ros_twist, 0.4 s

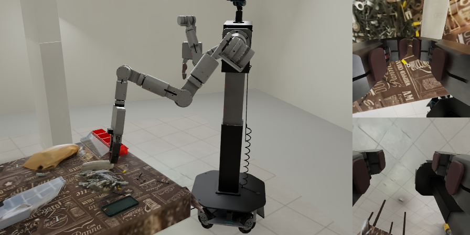R 353 -442 203, 0 2 -100, -100 3 0, 101. L 556 775 55, 9 22 -97, 45 -88 -16, 23. Base. Head 53 44. Camera -64 2254 864, 19 -92 -34, -98 -20 0

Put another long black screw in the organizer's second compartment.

right_twist: {linear: {x: 0.000, y: 0.000, z: 0.000}, angular: {x: 0.00, y: 0.00, z: 0.00}}
right_gripper: {position: 0.101}
left_twist: {linear: {x: -0.106, y: 0.199, z: -0.014}, angular: {x: -0.14, y: 0.10, z: -0.41}}
left_gripper: {position: 0.023}
cmd_vel: {linear: {x: 0.000, y: 0.000}, angular: {z: 0.000}}
head: {pan: 0.00, tilt: 0.00}
